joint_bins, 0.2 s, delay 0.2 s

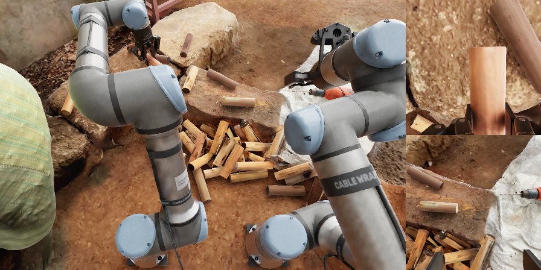R joints -71 -53 -112 -77 80 16, 377 -273 440, 50 -1 -87, 0 -100 1, 88. L joints -75 -122 -64 -89 88 -30, 707 249 225, -8 -6 -99, 70 -72 -1, 37. Camera -96 20 964, 50 0 -86, 0 -100 0

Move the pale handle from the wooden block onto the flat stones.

128 128 128 128 128 128 255 128 128 128 128 128 128 0
